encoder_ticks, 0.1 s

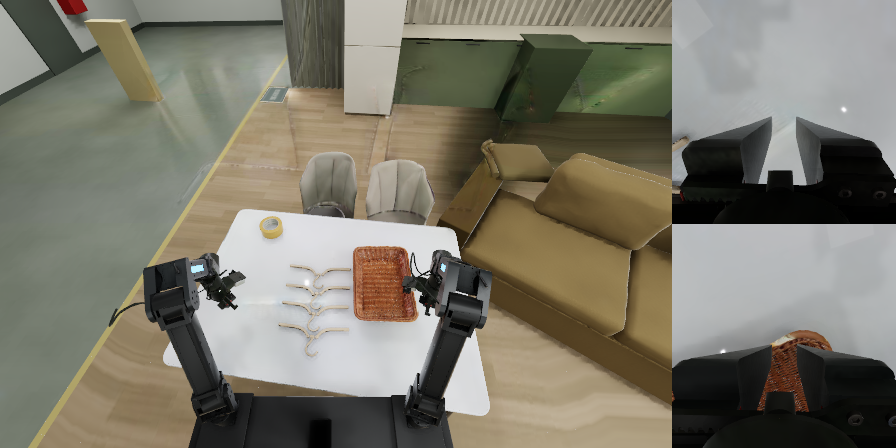R joints -19 119 71 -42 -1 -84, 337 -360 137, 0 1 -100, -91 41 1, 21. L joints 19 122 71 -38 0 58, 335 374 119, -2 0 -100, 62 78 -1, 21. Camera -90 -53 1052, 66 2 -75, 1 -100 -1
1837,3402,2858,1570,2041,1089,21,2267,3437,2851,1610,2045,2703,21

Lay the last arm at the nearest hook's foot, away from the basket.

1836,3404,2862,1565,2045,1086,20,2267,3437,2851,1610,2045,2703,22
